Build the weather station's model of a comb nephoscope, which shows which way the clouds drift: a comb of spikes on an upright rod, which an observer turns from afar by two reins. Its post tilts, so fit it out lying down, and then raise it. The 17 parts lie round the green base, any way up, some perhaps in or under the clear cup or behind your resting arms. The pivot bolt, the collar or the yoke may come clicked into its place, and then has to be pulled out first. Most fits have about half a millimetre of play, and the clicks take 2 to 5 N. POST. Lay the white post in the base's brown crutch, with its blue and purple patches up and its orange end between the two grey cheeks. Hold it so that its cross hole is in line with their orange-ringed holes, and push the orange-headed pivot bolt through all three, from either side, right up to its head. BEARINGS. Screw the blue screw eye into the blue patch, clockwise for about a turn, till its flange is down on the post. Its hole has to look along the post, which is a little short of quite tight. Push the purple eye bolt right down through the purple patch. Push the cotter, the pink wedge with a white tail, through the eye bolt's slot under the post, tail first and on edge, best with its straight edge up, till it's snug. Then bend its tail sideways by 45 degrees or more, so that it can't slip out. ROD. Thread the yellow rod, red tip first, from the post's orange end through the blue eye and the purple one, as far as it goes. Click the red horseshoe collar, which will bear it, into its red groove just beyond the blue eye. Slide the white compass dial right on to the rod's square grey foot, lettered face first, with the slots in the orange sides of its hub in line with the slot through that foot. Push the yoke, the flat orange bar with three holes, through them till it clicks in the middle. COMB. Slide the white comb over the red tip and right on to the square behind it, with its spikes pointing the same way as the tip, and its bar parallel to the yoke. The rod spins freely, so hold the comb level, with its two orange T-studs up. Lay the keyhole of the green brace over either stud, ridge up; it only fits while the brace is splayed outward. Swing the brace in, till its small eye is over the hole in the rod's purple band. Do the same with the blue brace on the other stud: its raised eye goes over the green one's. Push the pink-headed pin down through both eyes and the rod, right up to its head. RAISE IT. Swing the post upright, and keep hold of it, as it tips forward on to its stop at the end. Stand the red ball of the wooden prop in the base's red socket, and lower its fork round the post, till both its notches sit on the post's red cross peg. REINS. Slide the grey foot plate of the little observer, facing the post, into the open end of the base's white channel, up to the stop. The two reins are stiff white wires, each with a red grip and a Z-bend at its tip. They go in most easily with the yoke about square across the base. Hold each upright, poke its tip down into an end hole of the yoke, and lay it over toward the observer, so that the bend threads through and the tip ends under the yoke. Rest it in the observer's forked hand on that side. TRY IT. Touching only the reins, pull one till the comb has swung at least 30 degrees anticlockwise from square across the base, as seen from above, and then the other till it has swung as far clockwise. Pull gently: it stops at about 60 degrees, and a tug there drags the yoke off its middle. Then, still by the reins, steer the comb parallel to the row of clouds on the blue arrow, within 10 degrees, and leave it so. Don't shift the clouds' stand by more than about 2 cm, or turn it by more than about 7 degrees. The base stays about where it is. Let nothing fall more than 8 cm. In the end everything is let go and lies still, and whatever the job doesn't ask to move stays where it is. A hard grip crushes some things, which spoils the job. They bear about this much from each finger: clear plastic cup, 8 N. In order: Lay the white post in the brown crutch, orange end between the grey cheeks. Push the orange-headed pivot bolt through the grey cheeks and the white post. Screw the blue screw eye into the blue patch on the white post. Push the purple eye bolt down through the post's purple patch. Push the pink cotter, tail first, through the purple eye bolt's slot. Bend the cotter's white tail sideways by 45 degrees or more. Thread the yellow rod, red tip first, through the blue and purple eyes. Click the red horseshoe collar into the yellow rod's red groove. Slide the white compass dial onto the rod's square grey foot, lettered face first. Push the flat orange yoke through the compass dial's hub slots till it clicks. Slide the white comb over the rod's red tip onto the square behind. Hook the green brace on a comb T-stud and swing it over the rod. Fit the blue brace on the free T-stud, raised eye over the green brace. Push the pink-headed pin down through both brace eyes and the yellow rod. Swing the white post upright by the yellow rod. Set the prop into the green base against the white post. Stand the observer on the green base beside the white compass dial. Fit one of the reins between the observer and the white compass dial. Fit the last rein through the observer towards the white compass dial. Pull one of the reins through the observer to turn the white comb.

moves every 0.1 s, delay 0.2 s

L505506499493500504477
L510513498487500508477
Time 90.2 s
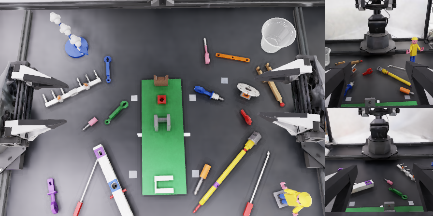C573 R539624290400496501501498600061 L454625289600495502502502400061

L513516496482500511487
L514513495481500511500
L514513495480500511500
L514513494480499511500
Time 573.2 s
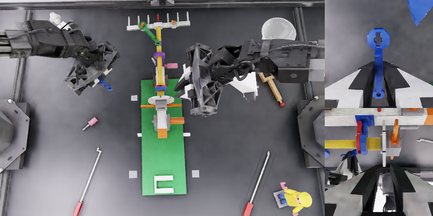C573 R503660307442581499504501400011 L456689325500600500568500574008

L495518493499489501493
L495520494499493502493
L494520494498497503493
L493519494498499503493
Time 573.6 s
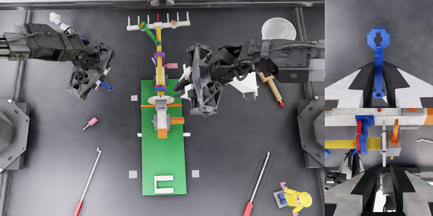C573 R503660307442581499504501400011 L456691325501600501552499586008

L493518495498500503493
L493517495498500503493
L494516495498500503493
L493517495498500503493
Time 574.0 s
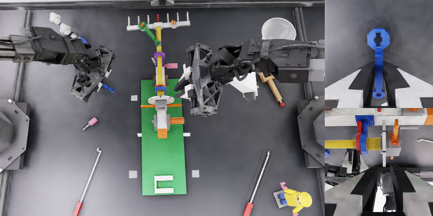C573 R503660307442581499504501400011 L456695325501600501550499587008

L493515495498500503493
L493511495498500503493
L492509495498501503493
L492509495498501503493
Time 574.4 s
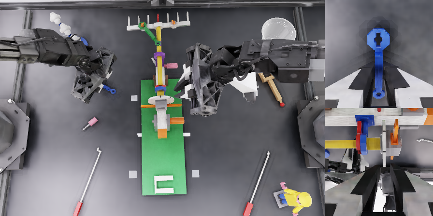C573 R503660307442581499504501400011 L456697325501600501550499587008

L492509495498500503493
L493509495499500503493
L495506496
L497504497
L498502498
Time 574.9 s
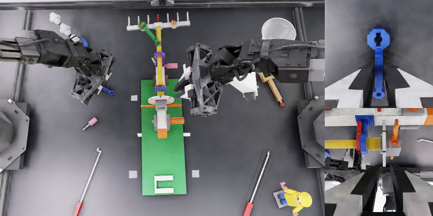C573 R503660307442581499504501400011 L455698324500600500550500587008

hold
hold
hold
L500500500500500500514
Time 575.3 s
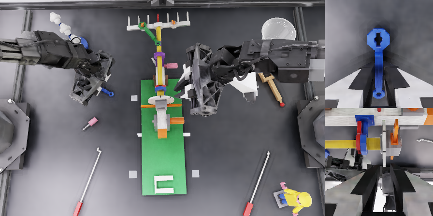C573 R503660307442581499504501400011 L454699323499600499550501587008

hold
L500500500500500500496
L500500500500500500490
hold
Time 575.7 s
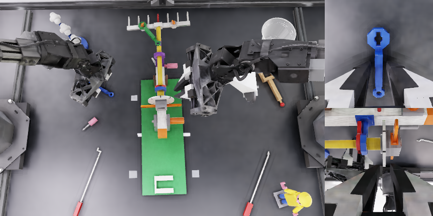C573 R503660307442581499504501400011 L454699323499600499550501587016

hold
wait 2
L500500500500500500509
L500500500500500500509
L500500500500500500505
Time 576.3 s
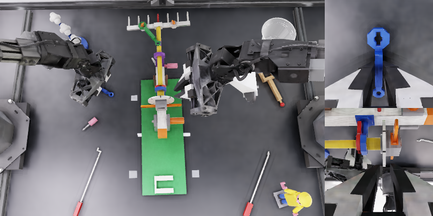C573 R503660307442581499504501400011 L454699323499600499550501587010

hold
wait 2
L500494501
L500488501
L500482501
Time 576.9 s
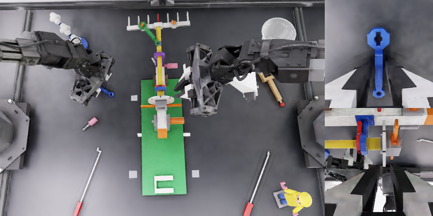C573 R503660307442581499504501400011 L454699323499600499550501587016

L503476502
L505471503
L505468503
L504476503
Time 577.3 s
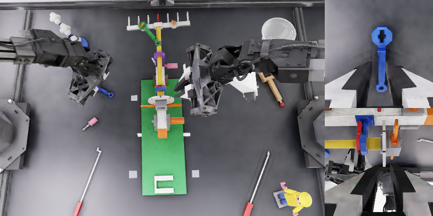C573 R503660307442581499504501400011 L453695323497600498550503587016

L505485503
L504492503
L505493503
L505493503
